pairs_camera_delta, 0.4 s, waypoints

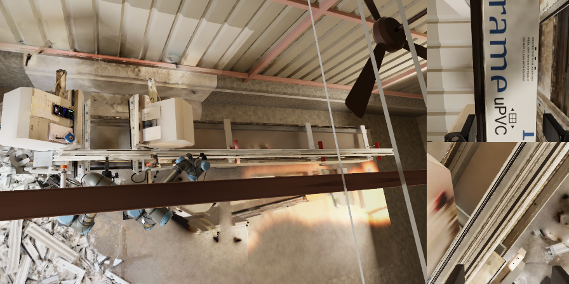R -214 158 2322, -50 -9 86, 44 83 34, 87. L -898 135 2230, -8 -97 23, -37 24 90, 71. Camera 2652, 38 -24 -90

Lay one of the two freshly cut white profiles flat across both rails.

R: position x=+0 y=+0 z=+0 rotation rx=-0.1 ry=+0.0 rz=+0.0 | L: position x=+0 y=+0 z=-1 grip=-42
